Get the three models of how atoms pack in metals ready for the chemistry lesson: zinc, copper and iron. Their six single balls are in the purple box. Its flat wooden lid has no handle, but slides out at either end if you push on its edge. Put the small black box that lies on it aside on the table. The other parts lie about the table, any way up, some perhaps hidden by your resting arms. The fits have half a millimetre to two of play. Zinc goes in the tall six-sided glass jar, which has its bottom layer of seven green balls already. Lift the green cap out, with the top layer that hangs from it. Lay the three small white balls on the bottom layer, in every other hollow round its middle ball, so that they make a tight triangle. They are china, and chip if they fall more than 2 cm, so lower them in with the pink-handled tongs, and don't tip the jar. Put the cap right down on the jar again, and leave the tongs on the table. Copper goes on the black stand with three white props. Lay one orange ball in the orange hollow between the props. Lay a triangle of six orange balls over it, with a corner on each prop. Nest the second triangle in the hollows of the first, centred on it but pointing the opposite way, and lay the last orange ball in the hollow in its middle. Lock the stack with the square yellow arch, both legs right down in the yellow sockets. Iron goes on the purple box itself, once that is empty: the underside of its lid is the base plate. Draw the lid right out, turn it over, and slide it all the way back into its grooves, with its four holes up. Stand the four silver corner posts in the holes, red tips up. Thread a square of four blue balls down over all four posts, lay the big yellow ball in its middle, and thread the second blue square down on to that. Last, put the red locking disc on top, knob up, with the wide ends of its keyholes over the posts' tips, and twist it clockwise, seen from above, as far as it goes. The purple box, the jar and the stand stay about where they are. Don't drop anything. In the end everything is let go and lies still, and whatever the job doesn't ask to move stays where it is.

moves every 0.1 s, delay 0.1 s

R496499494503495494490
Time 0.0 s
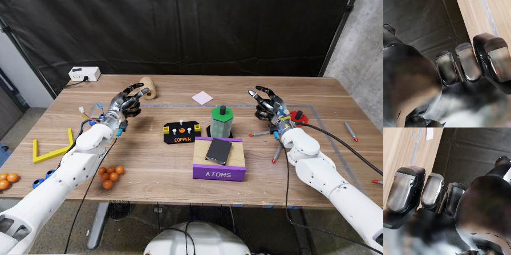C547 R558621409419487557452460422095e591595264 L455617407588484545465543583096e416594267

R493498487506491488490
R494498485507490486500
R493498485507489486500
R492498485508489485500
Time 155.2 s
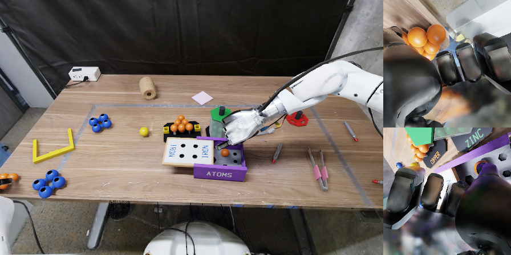C547 R529636358481591536596511525037e613557293 L339653329500594534400500499075e432604235

L501504501
L501502501
L501501501500500500465
L501501501500500500465
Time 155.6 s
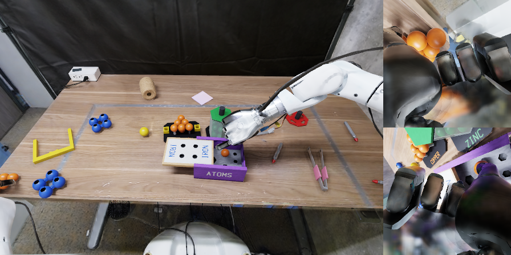C547 R529636358481591536596511525037e613557293 L339654329500594534400500499057e432604235

L501500501500500500488
L501500501500500500490
L501500500500500500490
L501500500500500500490
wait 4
L500490500
L500479500
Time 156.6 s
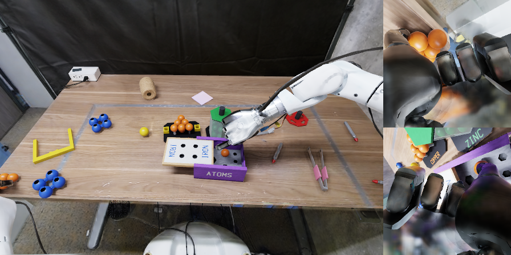C547 R529636358481591536596511525037e613557293 L340654329501594534400501499056e432604235

L509469505501505501490
L519464510501510502490
L527475512500513501490
L530485513499513501490
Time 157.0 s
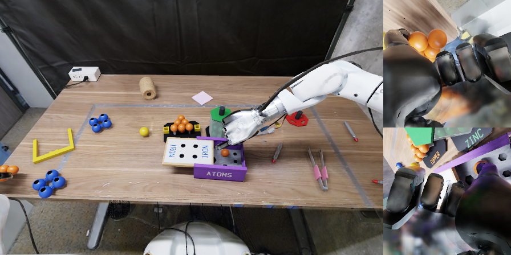C547 R529636358481591536596511525037e613557293 L348642334505594535401501512056e431603231

L532491512499513501490
L520494508500509501490
L520495508500509501490
L526495510499511501490
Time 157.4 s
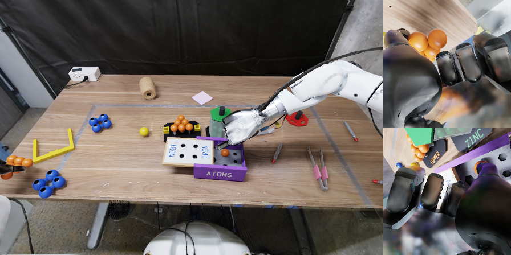C547 R529636358481591536596511525037e613557293 L357641337509594534403500524056e430602227

L533493514500513501490e491495488
L520495508500509500490e492495491
L519495508499509501490
L525494511499511501490
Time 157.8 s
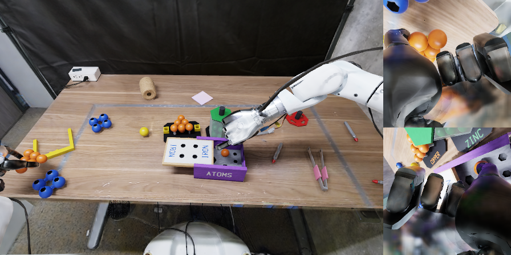C547 R529636358481591536596511525037e613557293 L367639341513594532407500537056e429601224

L534493515500514501490
L521496509500509501490
L520497508500508501490
L526496511500511500490
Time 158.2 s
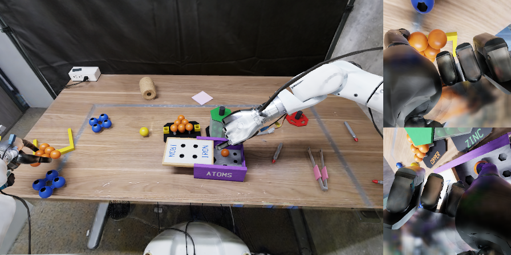C547 R529636358481591536596511525037e613557293 L379637347518594529415500552056e427600222

L534494515500514500490
L520495509500508501490
L521496509500508501490
L527496512499511501490e487496502
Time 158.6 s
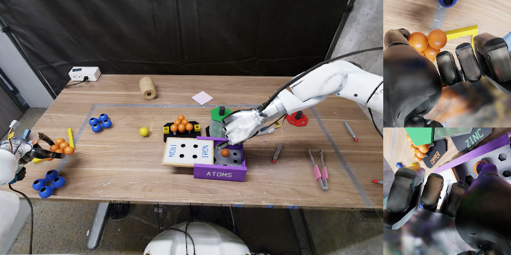C547 R529636358481591536596511525037e613557293 L388636350521594527421500562056e425599223

L534494515500514501490e485495504
L520495510500509501490
L520496509500509501490
L526496513500511501490
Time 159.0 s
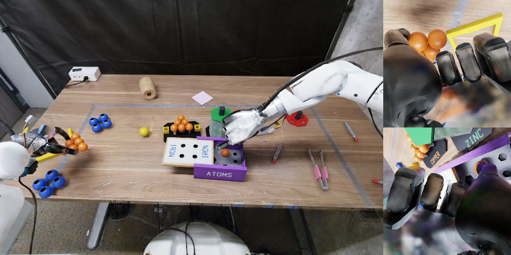C547 R529636358481591536596511525037e613557293 L399635355524594523431500572056e422598224

L534495516500514500490
L520496511500509500490
L519496511500508501490
L526496513500511501490
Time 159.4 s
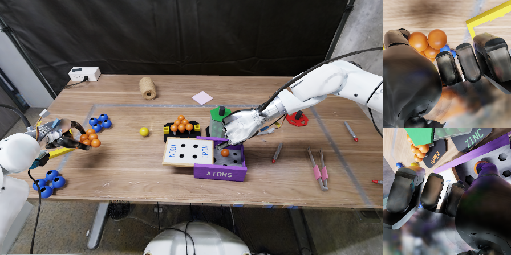C547 R529636358481591536596511525037e613557293 L411634360528594519444500583056e419598228

L534495516500514501490
L519496511500508501490
L519496511500508500490
L526496513500511500490
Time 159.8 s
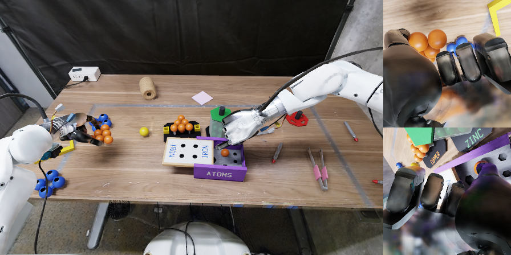C547 R529636358481591536596511525038e613557293 L420633363530594515454500589056e417598232

L533495516500514501490
L520495512501508501490
L519495512501508501490
L526497514500511501490e489495520
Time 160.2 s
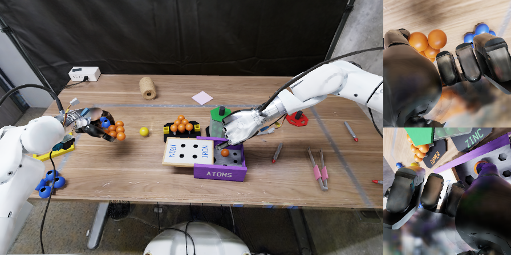C547 R529636358481591536596511525038e613557293 L430632368532594511467500594056e415597239

L533495517500514500490e488494526
L518495512500508501490
L518495512501508501490
L525496514500511501490
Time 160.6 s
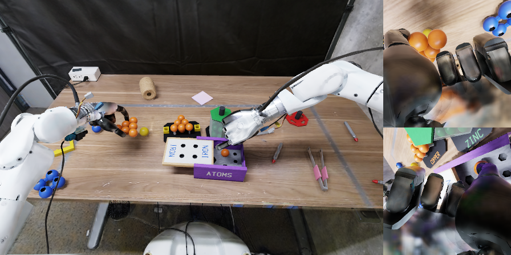C547 R529636358481591536596511525038e613557293 L443631373533594505484501599056e412596248

L533496517500513501490
L519495513501508501490
L520495513501508500490
L525496514500511500490
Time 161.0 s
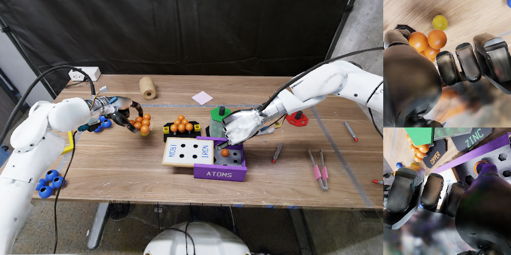C547 R529636358481591536596511525038e613557293 L454631377533594500498501600056e412595257

L532495517500513500490
L518494514501508501490
L519494514501508501490
L526497514500511501490
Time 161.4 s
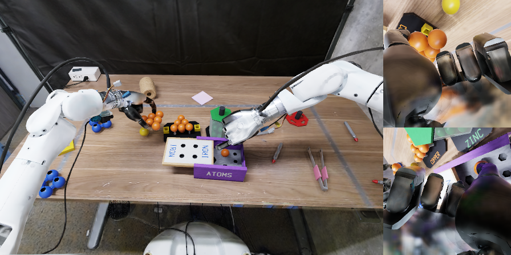C547 R529636358481591536596511525038e613557293 L462630381533594496509501600056e413593266

L533496517500513500490
L520494514501508500490
L520494514501508500490
L525497514501510500490
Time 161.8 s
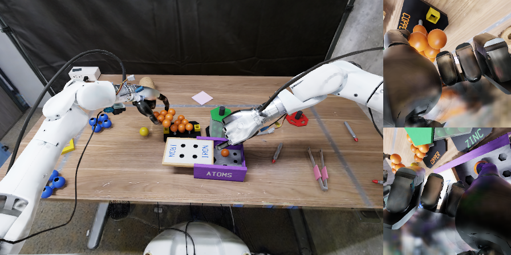C547 R529636358481591536596511525038e613557293 L472630385531595491524501597056e416590276

L528496515501510499490
L523494514501508499490e506486528
L512495510501505500490e502489518
L506502507501503501490
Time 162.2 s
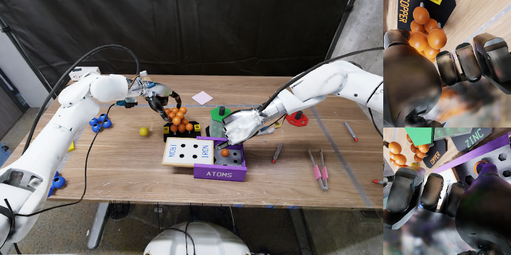C547 R529636358481591536596511525038e613557293 L482629389531594488535501594056e419587285

L503507506500502500490
L504509504500502500490
L504506504500502500490
L504505503
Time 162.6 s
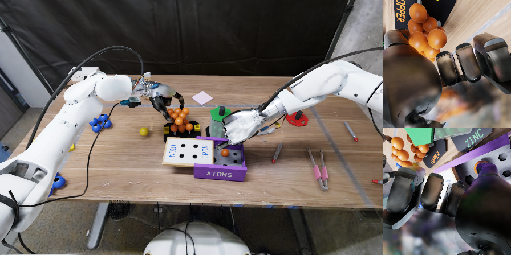C547 R529636358481591536596511525038e613557293 L483633391530594487538501593056e420585288

L503505503500502500490
L504505503
L503505504501502500490
L502502503
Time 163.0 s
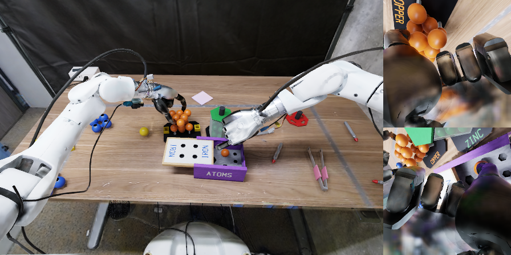C547 R529636358481591536596511525038e613557293 L485635391530594486540501592056e421584290

hold
L499499502
hold
hold
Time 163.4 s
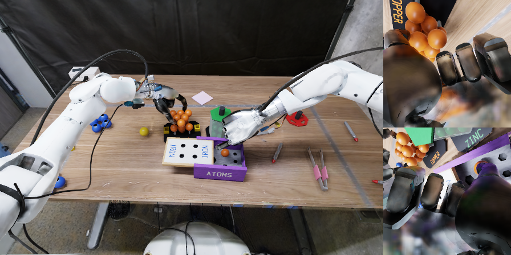C547 R529636358481591536596511525038e613557293 L485635392530595486541500591056e421584291

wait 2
L500503500
L500506500499499499490
L501508500
L501509499
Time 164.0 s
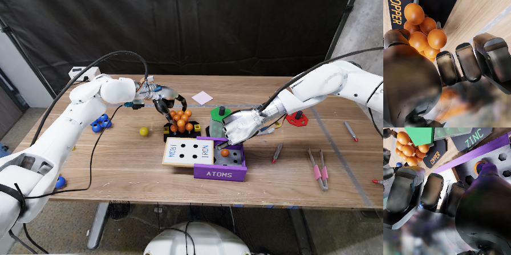C547 R529636358481591536596511525038e613557293 L485637392531594486540500592056e421584291

L501508499
L501508500
L501505500
hold
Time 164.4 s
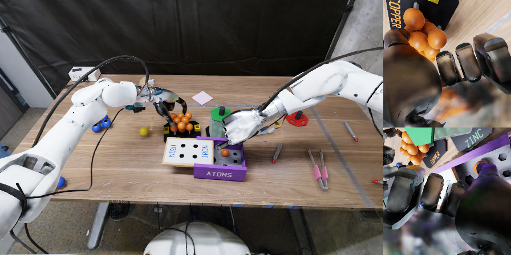C547 R529636358481591536596511525038e613557293 L485640392531594486540501592056e422584291

L500500500500500499521
L500500500500500499521
L500500499500500500512
hold
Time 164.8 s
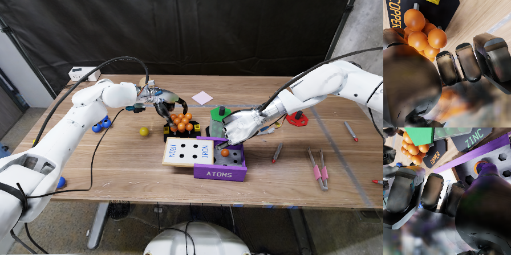C547 R529636358481591536596511525038e613557293 L485640392531594486540500592069e422584291

hold
L499502499
L499502499
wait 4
R500510500
R500518500
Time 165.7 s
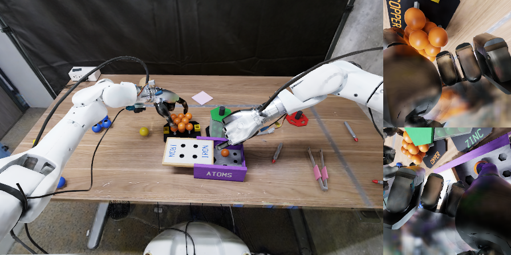C547 R529636359481591536596510525038e613558293 L486640392531594486540500592069e422584291

R500521498
R498513496
R499510498
R499510499
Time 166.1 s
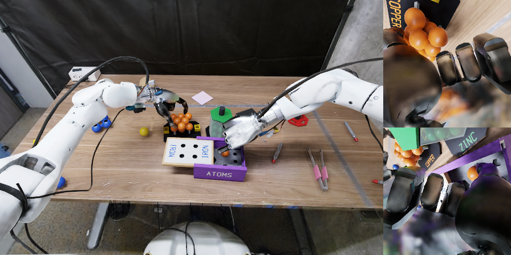C547 R530642359481591536596510525038e612559292 L486640392531594486540500592069e422584291

R499511498
R498510498
R498509498
R499509498
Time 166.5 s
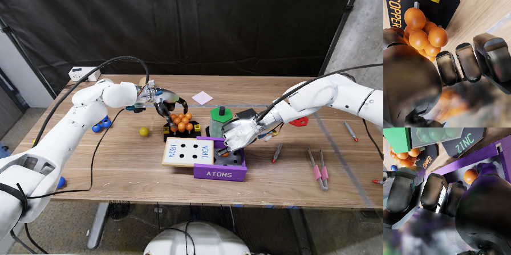C547 R530645359481591536596510525038e611561293 L486640392531594486540500592069e422584291

R499510498
R499507499
R498504498
R498502499
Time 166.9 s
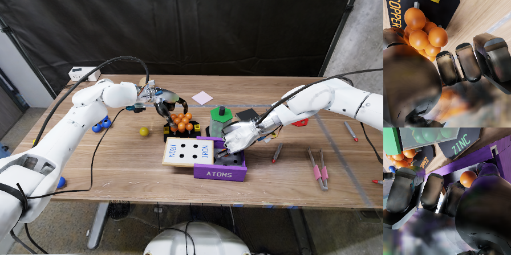C547 R530647359481591536596510525038e610561293 L486640392531594486540500592069e422584291

R499501499500500500478
R499501499500500500478
R499501499500500500493
R499501499500500500495
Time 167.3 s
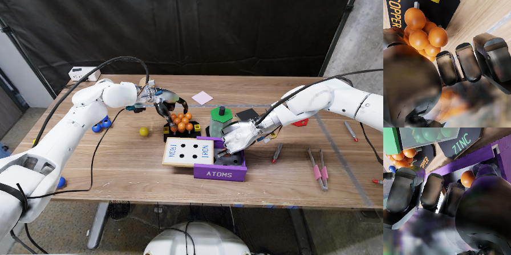C547 R530648359481591536596511525026e610562293 L486640392531594486540500592069e422584291

R500501499500500500495
R500501499500500500495
R500500499500500500505
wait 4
R500491500 L494493503
R500481500 L488486506
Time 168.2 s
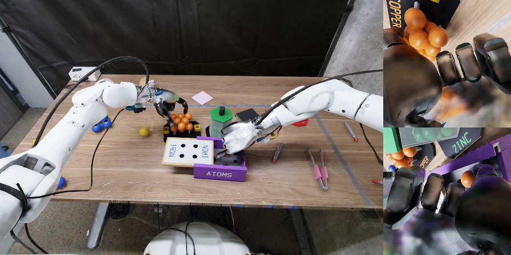C547 R529646358481592535596511525026e611561292 L484639392531594485540501592069e421583291

R499470502498503500500 L474478509501498500500
R499462506497506501500 L464473509501496501500
R497467509496509501500 L460482502501494502461
R495475511495510501500 L461493495501492502461
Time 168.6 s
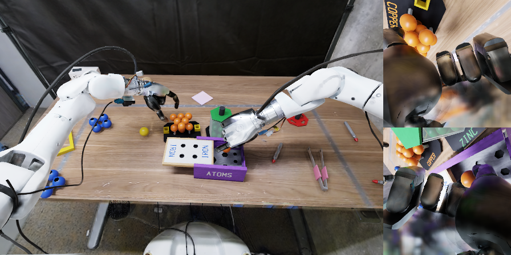C547 R529636358483593531598513516026e612559293 L473631394531594488535500593049e417582290

R494480510494510502500 L462502489500492502484
R495487508497506501500 L477503491500496501500
R494489510498506501500 L477502491500496501500
R489488511495509502500e496493509 L472501490500494501500
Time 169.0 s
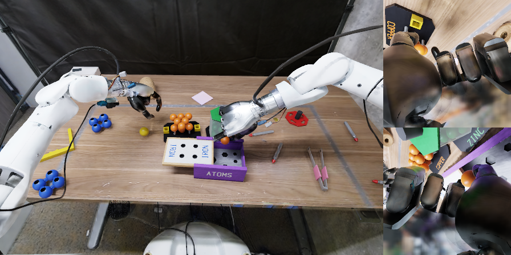C547 R527631360485595526599515504026e611558294 L462632391530595490528501596030e411584282

R487486513494510502500e495492511 L463502489500492502500
R496493511497506499500 L476503491500495501500
R493494511497506500500 L477503490500496501500
R488492511495509501500 L472503489500494501500
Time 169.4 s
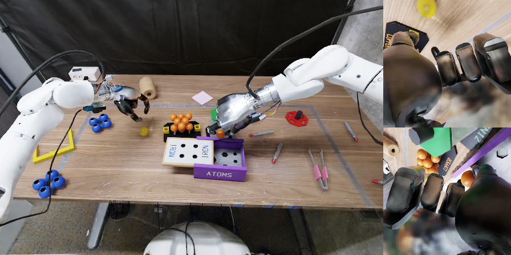C547 R522627364486597520598516490026e609556297 L450632387529595493519501598030e406584274

R485491514494510502500 L464503489500492501500
R491494511497506501500 L477503492500495501500e487495485
R491495512497506501500 L477503491500496501500e487494485
R488494513495509501500e493496509 L471502489500495502500
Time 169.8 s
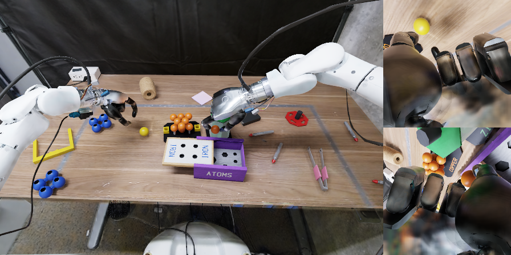C547 R519625367486598515597517480026e607557299 L441633384529596495512502599030e402584268

R485493515494510502500e492496510 L464504488500492502500
R492497510496506500500 L478502492500495501500
R491498510496506500500 L478503491500496501500
R487496513495509501500 L472503490500494501500
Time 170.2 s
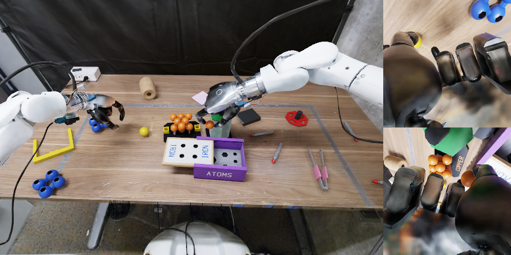C547 R515623371486599509593516468026e605557301 L430635381527596497504502600030e399583262

R484495515494510502500 L464504488500492502500
R490497510496506501500 L479503491500496501500
R490498510496506501500 L479503491500496501500
R487497513495509501500 L472502490501494501500
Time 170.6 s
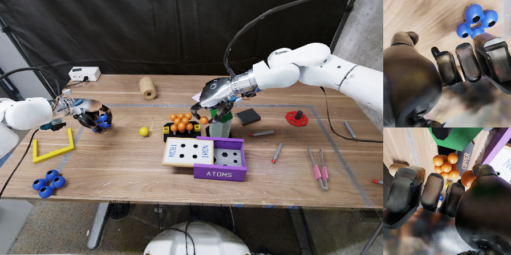C547 R510622375485599503589515457026e601558303 L419636377526597499496502600030e396582256

R484497515494511501500 L464503488500492501500
R489498509496506501500 L478503491500495501500
R489499508496506501500 L479503492500496501500
R487500511495509501500 L472504490500494501500
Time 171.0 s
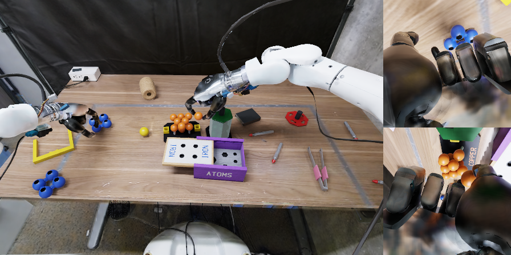C547 R505622380483599498582512444026e598559305 L407637373524597501487502599030e394580250

R483498514494510502500 L464504488500492502500
R489499508496506502500 L477504491500495501500e494493489
R490499510496506501500 L478504491500496501500e494493490
R487500512494509501500 L471505489500494502500
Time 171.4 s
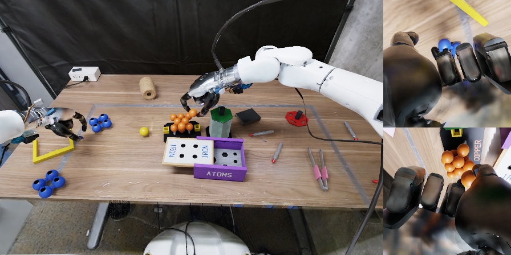C547 R501622383481598493577510436026e594560307 L398638371523597503480502598030e393579246

R483499514493511502500 L464506487500492502500
R489498509496506502500 L477504491500495501500
R490500509496506501500 L477505491500495501500
R487501512495509501500 L471505491500494501500
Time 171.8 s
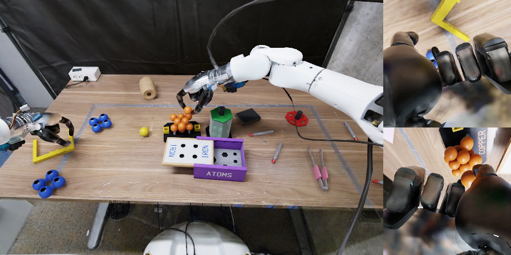C547 R497622387479597488569506428026e590561308 L387640367521598505472501596030e392578243

R483501514494511502500 L464507488500492501500
R489501508496506502500 L478504492500495501500
R493508505497504501500 L478505492500495501500
R494513505497505501500 L474506491500494501500
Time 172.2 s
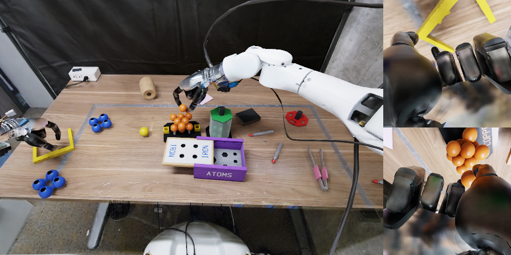C547 R492624391476596484561503421026e586563309 L376642363519598506465501593030e391577240

R493514505496506501500 L470507489500493501500
R495513503497504500500 L477505492500495501500
R497506502 L484508494500496501500
R498501501 L488509496
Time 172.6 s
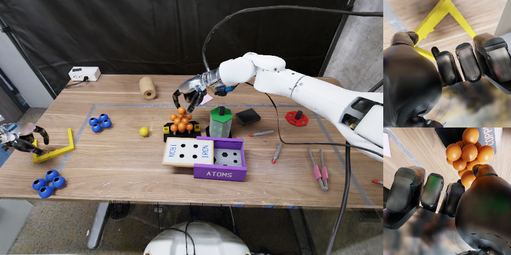C547 R491628392474595482557500418026e583564309 L366644360516598507458500591030e391577239

L490509496500498500500
L492508497500498500500
L495505499
L496504500501498500500
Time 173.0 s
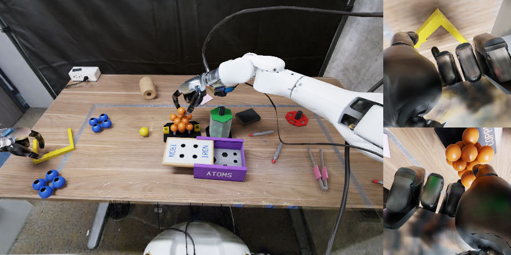C547 R490628392474595482557500418026e583564309 L362647358516599507455500589030e392577239

L496504500
L496505500
L495505499500499500500
L498502500
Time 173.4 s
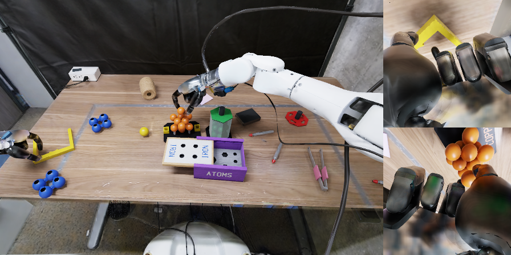C547 R490628392474595482557500418026e583564309 L360649357515599507453501588030e392578239

L500499502
L501499502
L501499502
L501499502
L501499502
L501499502
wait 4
R500505500
R500508500
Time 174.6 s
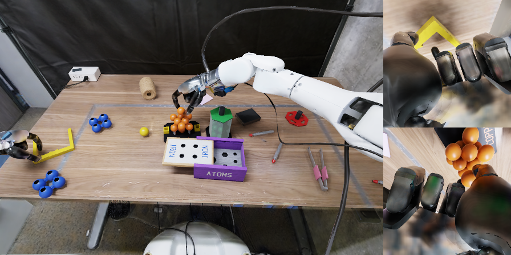C547 R490628392474595482556500417026e582564309 L360649358515599508453500588030e392578239

R499510499
R499509499
R499509498
R499509498
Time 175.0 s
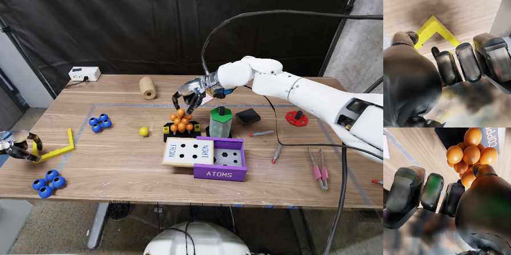C547 R490631393474595483556500417026e581565310 L360649358515599508453500588030e392578239

R499509498
R499506498
R500503498
R500501499499499501518
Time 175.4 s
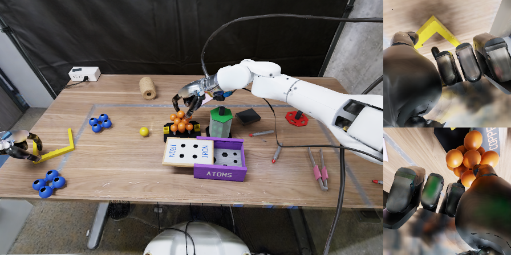C547 R490633392474595482557500418027e580565310 L360649358515599508453500588030e392578239

R500501499499499501518
R500501500500500500510
hold
hold
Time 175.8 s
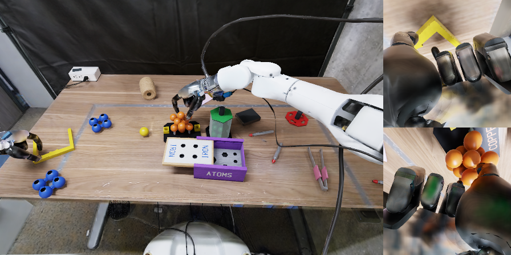C547 R489633392474595482557500418037e580565310 L360649358515599508453500588030e392578239

R502501499
R502501500
hold
hold
